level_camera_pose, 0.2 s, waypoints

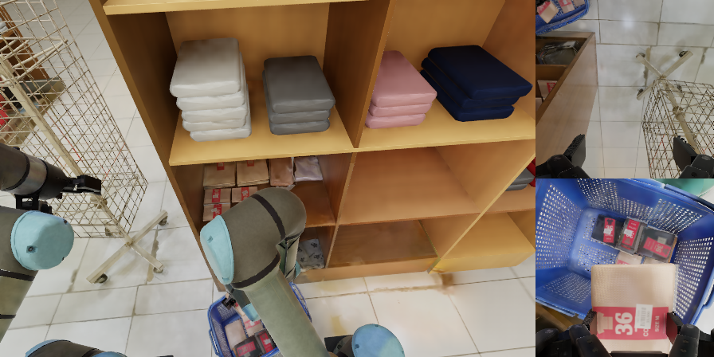R -138 1151 391, 0 100 6, -71 4 -71, 70. L -482 537 441, -7 88 46, -99 -1 -13, 88. Camera 951, -2 75 66, 100 3 0
R465788348500600506429504429070 L380634360493588546401499487088

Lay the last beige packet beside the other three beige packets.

R468774354500600510444508417029
